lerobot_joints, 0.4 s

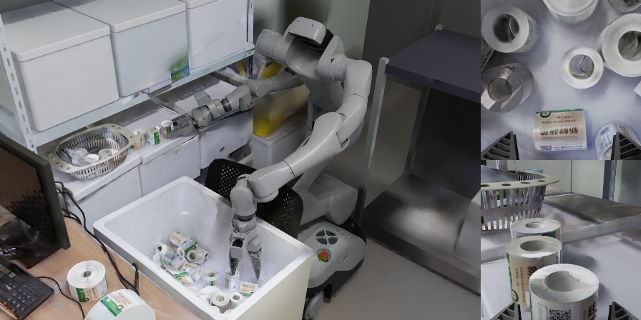R joints -112 2 8 -161 14 -25 -28, 363 -407 307, 83 -47 -29, -49 -87 0, 67. L joints -34 28 109 -51 -171 38 63, 585 213 110, 0 3 -100, 45 -89 -3, 73. Camera 1482 1007 1381, -61 -56 -56, -67 74 0
{"right_j1.pos": -111.7, "right_j2.pos": 1.9, "right_j3.pos": 7.6, "right_j4.pos": -161.3, "right_j5.pos": 14.0, "right_j6.pos": -24.8, "right_j7.pos": -27.7, "right_grip.pos": 56, "left_j1.pos": -33.6, "left_j2.pos": 28.1, "left_j3.pos": 109.5, "left_j4.pos": -51.3, "left_j5.pos": -170.7, "left_j6.pos": 37.8, "left_j7.pos": 63.3, "left_grip.pos": 61}

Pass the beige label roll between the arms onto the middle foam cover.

{"right_j1.pos": -114.7, "right_j2.pos": 1.8, "right_j3.pos": 7.1, "right_j4.pos": -162.3, "right_j5.pos": 14.1, "right_j6.pos": -22.9, "right_j7.pos": -27.4, "right_grip.pos": 57, "left_j1.pos": -33.2, "left_j2.pos": 27.9, "left_j3.pos": 109.6, "left_j4.pos": -50.6, "left_j5.pos": -170.7, "left_j6.pos": 38.0, "left_j7.pos": 63.0, "left_grip.pos": 63}
